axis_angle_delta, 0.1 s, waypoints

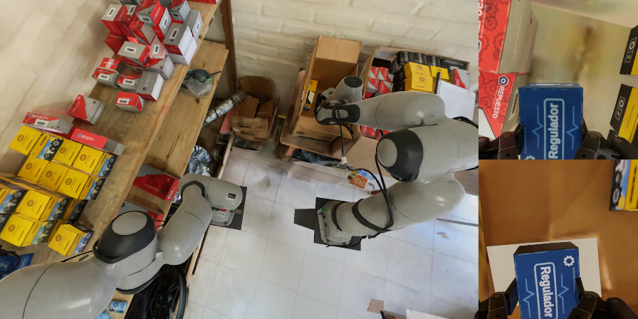R 505 -206 55, 1 -2 -100, 99 -12 1, 65. L -317 839 490, -2 7 -100, 100 7 -1, 60. Camera -48 129 1054, 25 11 -96, 15 -99 -7

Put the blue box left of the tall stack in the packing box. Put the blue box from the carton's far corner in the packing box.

right position: -0.2 0.1 -0.3; rotation: 0.89 0.38 0.27 1.6; gripper: 6.5
left position: 0.6 -2.8 3.8; rotation: -0.01 -0.43 -0.90 2.0; gripper: 6.0
